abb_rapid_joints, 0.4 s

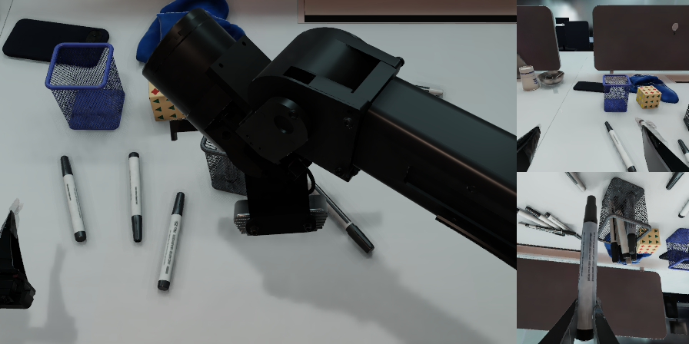R joints 55 102 104 -63 38 -138, 335 -16 231, 68 -4 -73, -3 100 -7, 15. L joints 1 2 1 4 2 0, 247 291 159, 100 -3 -1, -3 -100 1, 88. Camera -24 -16 687, 53 3 -85, 1 -100 -2
T_ROB_R: MoveAbsJ [55.3,101.8,104.2,-63.2,38.0,-138.5], vmax, fine, tool0;
T_ROB_R: g_MoveTo 14.8;
T_ROB_L: MoveAbsJ [0.8,1.9,0.8,4.2,2.5,0.4], vmax, fine, tool0;
T_ROB_L: g_MoveTo 87.6;

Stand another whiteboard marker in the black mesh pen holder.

T_ROB_R: MoveAbsJ [54.6,112.6,118.7,-66.2,39.1,-139.9], vmax, fine, tool0;
T_ROB_R: g_MoveTo 0.0;
